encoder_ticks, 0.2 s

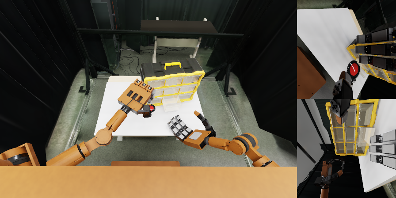R joints 103 -54 -124 -89 48 47 162, 477 -268 148, 69 35 64, 9 -91 41, 104, tips -131 -34 145, -211 -153 120, -188 -184 117, -161 -210 104. L joints -101 -82 -36 86 -84 21 -104, 490 -2 221, -6 -2 -100, 97 25 -6, 50, tips -133 56 132, -153 124 127, -118 141 128, -92 164 116. Torso joints 622. Camera 86 -1 857, 59 -2 -81, 0 -100 2
3221,1436,639,1038,2592,2585,3886,104,-131,-34,145,-211,-153,120,-188,-184,117,-161,-210,104,895,1117,1633,3023,1090,2289,863,50,-133,56,132,-153,124,127,-118,141,128,-92,164,116,622

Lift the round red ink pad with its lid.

3221,1436,639,1038,2592,2585,3886,103,-131,-34,145,-211,-152,120,-188,-184,117,-161,-210,104,943,1059,1567,3091,907,2216,1091,49,-133,56,132,-153,124,127,-117,141,128,-92,164,116,622
